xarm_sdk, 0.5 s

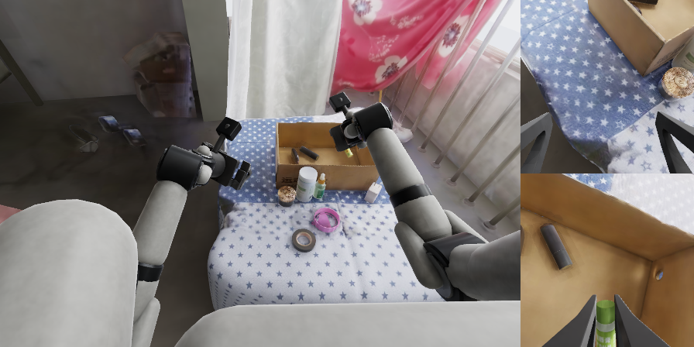R 668 -191 130, 68 -1 -73, 26 -93 26, 14. L 545 118 135, 61 -41 -67, -57 -82 -2, 89. Base. Camera 65 62 597, 70 -2 -71, -2 -100 1
right.set_servo_cartesian([667.6, -191.3, 130.0, 160.6, -39.2, 28.4])
right.set_gripper_position(129)
left.set_servo_cartesian([545.2, 118.1, 135.2, -178.6, -47.7, -35.9])
left.set_gripper_position(842)
base.move(0.0, 0.0, 0.0)

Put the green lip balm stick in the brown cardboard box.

right.set_servo_cartesian([703.0, -210.2, 78.9, 160.5, -38.0, 28.1])
right.set_gripper_position(73)
left.set_servo_cartesian([545.1, 118.2, 134.9, -178.6, -47.7, -35.9])
base.move(0.1, 0.0, 0.0)
